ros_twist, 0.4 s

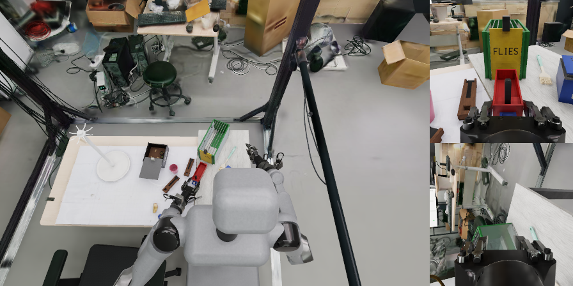R 507 -137 158, 82 36 -45, -41 -18 -89, 45. L 352 161 41, 84 -37 -40, -40 -92 0, 48. Camera -105 30 1365, 47 1 -88, 1 -100 -1

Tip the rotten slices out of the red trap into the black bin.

right_twist: {linear: {x: 0.000, y: 0.000, z: 0.000}, angular: {x: 0.00, y: 0.00, z: 0.00}}
right_gripper: {position: 0.045}
left_twist: {linear: {x: 0.002, y: 0.001, z: -0.037}, angular: {x: 0.00, y: 0.00, z: 0.00}}
left_gripper: {position: 0.062}
